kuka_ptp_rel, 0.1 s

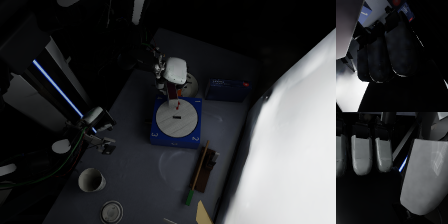R joints -25 -37 29 -113 44 -21, 236 -82 142, 3 -9 -100, 40 -91 9, 35, tips 43 104 72, 47 43 77, 26 77 10, 41 75 -2, 54 74 -18. L joints 8 -61 32 -112 -95 148, 370 190 171, 21 -41 -89, 85 52 -4, 29, tips 39 -98 75, 40 -42 78, 23 -72 14, 36 -75 1, 53 -72 -12. Camera 560 -223 948, -18 37 -91, 90 44 0

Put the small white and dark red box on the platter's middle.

R: GRIP(40.0)
L: PTP_REL {A1 -1.16, A2 -2.98, A3 2.63, A4 -0.03, A5 0.38, A6 1.70}
L: GRIP(0.0)
